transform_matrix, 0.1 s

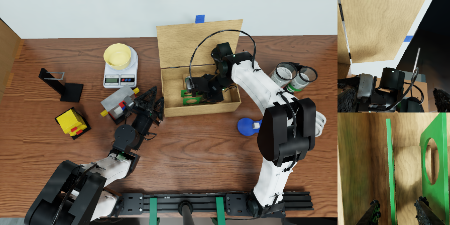R 392 -73 85, -4 42 -91, 100 8 0, 29. L 347 87 206, 89 -45 8, 4 24 97, 71. Camera 64 34 799, 35 3 -94, 1 -100 -3
right matrix: -0.077 0.996 -0.036 0.392 0.903 0.085 0.422 -0.073 0.424 0.000 -0.906 0.085; gripper: 0.029
left matrix: 0.458 0.038 0.888 0.347 0.859 0.238 -0.453 0.087 -0.229 0.971 0.076 0.206; gripper: 0.071

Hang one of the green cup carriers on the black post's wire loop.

right matrix: -0.067 0.997 -0.044 0.389 0.905 0.080 0.418 -0.074 0.420 -0.012 -0.907 0.083; gripper: 0.028
left matrix: 0.458 0.038 0.888 0.347 0.859 0.238 -0.453 0.087 -0.229 0.970 0.077 0.206
